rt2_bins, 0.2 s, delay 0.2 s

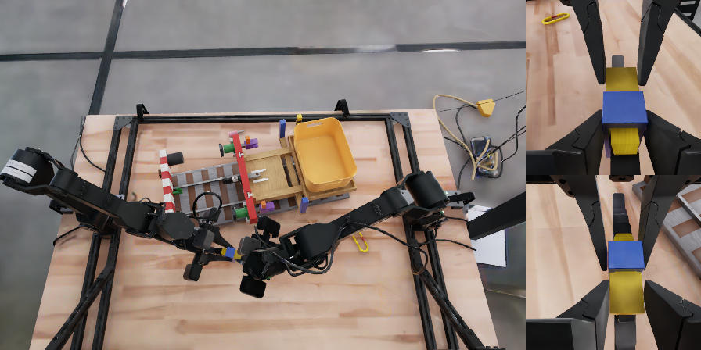R -118 53 121, 18 68 -71, 97 -26 0, 22. L -108 90 106, -22 -83 -51, -97 26 -1, 25. Camera -315 -10 1017, 43 1 -90, -1 -100 -1

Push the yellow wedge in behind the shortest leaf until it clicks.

0 127 127 127 125 129 129 142 128 130 126 131 127 128 255
